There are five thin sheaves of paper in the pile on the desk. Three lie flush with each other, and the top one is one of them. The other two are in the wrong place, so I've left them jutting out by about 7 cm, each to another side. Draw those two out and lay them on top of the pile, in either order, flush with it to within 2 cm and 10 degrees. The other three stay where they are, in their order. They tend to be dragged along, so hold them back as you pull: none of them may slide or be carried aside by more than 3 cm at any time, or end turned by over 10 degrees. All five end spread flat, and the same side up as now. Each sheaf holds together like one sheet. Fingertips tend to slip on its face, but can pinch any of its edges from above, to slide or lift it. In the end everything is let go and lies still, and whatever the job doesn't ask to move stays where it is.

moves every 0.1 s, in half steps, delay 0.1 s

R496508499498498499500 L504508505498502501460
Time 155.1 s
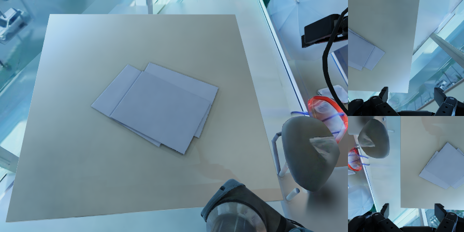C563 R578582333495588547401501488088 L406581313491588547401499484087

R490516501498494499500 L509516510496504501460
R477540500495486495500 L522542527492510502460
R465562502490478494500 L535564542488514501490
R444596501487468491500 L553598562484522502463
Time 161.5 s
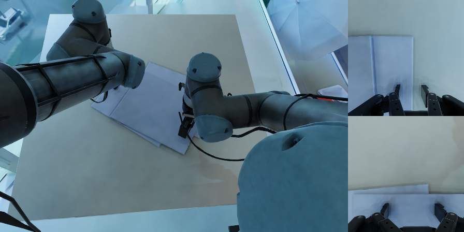C563 R526686334500600500456500410088 L455683370500600501413500550043

R501504502 L500508500498500501460
R501504502 L500506500
L500504500500500500464
L498504499500500500480
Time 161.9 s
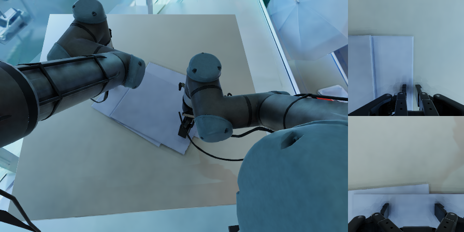C563 R526686334500600500456500410088 L455683371500600500413500550014

L498502499500500500491
L498502499500500500491
L498502499500500500491
hold
R500502500 L487500504
L476500509
L441498527
L408496543
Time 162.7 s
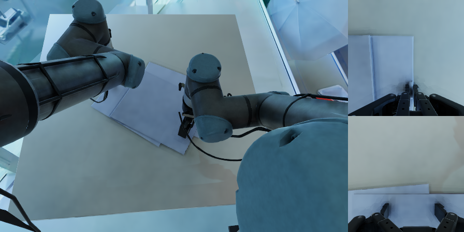C563 R526686334500600500456501410088 L454684371500600500414500550009

L364492562
L331486577
L500500500
L500500500
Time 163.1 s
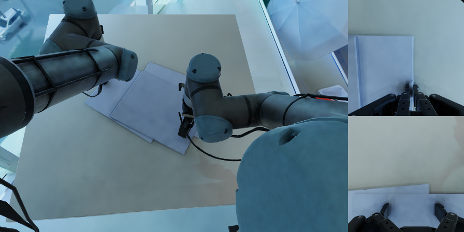C563 R526687334500600500456501410088 L446683375500600500414500550009

R500498500 L536502481
R500496500 L536502481
R500494500 L523500487
R500492500 L512498492
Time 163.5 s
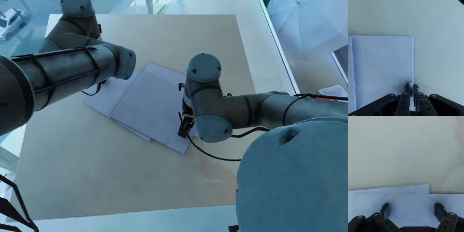C563 R526687334500600500456501410088 L447684374500600500413500550009

R500492500 L505496496
R500494500 L501494498
R501494502 L500492500
R501496502 L500492500
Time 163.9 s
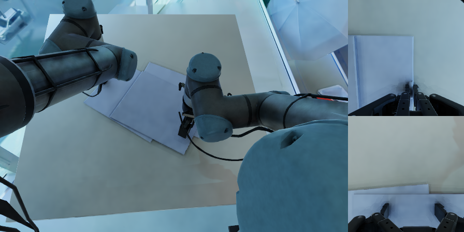C563 R526686334500600500456500410088 L448684374500600500413500550009

R501496502 L500492500
L501492502
L501494502
L501494502
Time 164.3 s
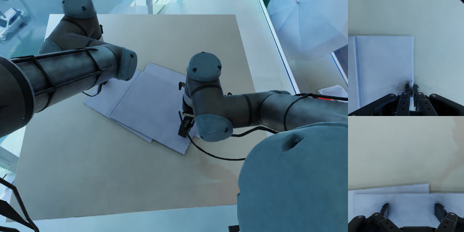C563 R526686334500600500456500410088 L448683374500600500413500550009

L501496502
hold
hold
hold
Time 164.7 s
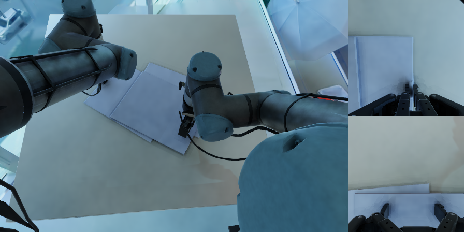C563 R526685334500600500456500410088 L448683374500600500413500550009

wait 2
R500506500
R500512500
R500512500
R499510498
R499506498
R499504498
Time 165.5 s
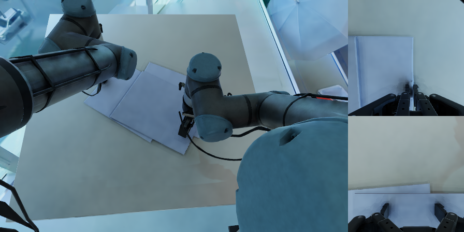C563 R526686334500600501456501410088 L448682374500600500413500550009

R499504498
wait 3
L488500503
L480498510
L449496525
L419492538
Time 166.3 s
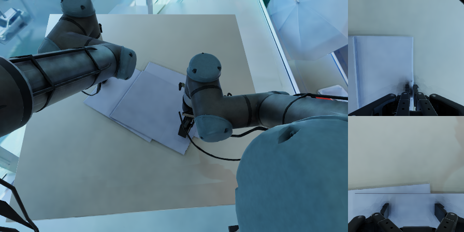C563 R526687334500600501456501410088 L447683374500600500413500550009

L379488557
L344482574
L318468585
L303454589500498500491
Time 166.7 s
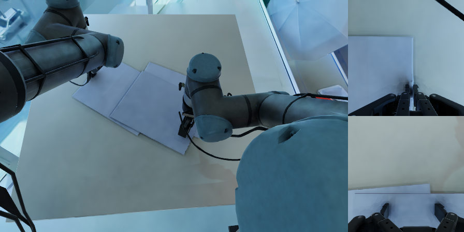C563 R526687334500600501456501410088 L434681381500600500413500550009

L315430582500496500491
L333408570
L378378547500494500491
L420352527500492500491
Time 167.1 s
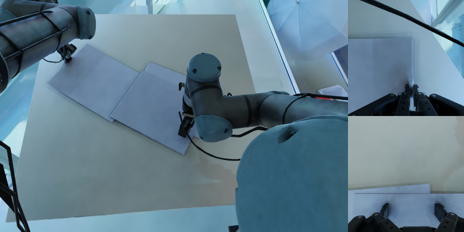C563 R526687334500600501456501410088 L413674391500600500413500549009

R499492496 L477324500500492500491
R499482496 L522300481500492500491
R508454498500500500460 L566294460500492500491
R515428500500500500460 L597294447
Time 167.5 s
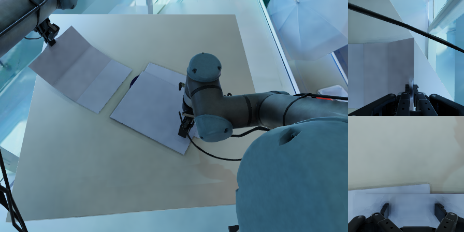C563 R526686334500600500456500410088 L407655392500600500411500546009

R548414501500498500460 L627308435
R578408503 L645320425
R621422503500496500471 L667344415
R657436503500494500486 L682366409
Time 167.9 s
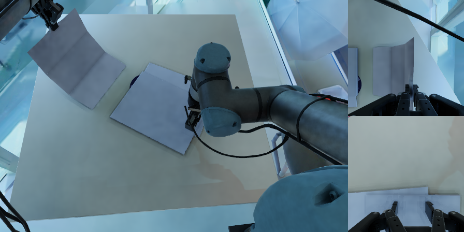C563 R530677334500600500457500410052 L421632385500600500410500544009

R682452502500494500500 L692392402
R698462500500492500500 L700412397
R699468499500492500500 L685434404
R698472500498492501500 L670452412
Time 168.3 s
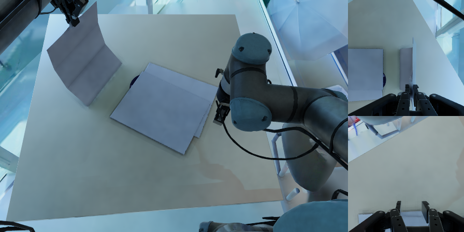C563 R551670335500600501459501409044 L443618375500600500410500544009

R676476498498492501500 L641450426
R655480497498492501500 L615444438
R618484500500494500500 L603438446
R589488500 L596436450
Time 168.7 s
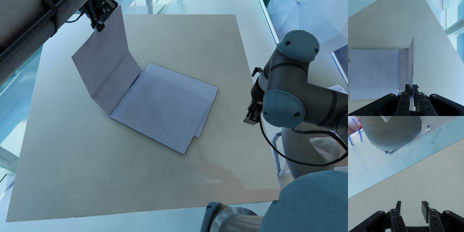C563 R573667335500600500462500407044 L461612366500600500410500544009

R558492500 L606442447
R534494501 L617452442
R519496501 L635466433
R508498500 L651476424
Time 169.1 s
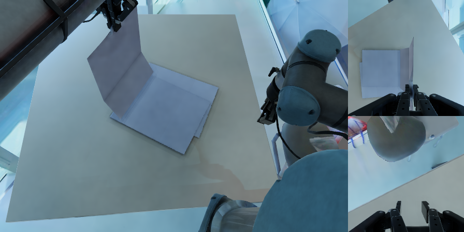C563 R581666335500600500464500407044 L474606360500600500410500544009

L665486416
L676492410
L683496406
L687496403
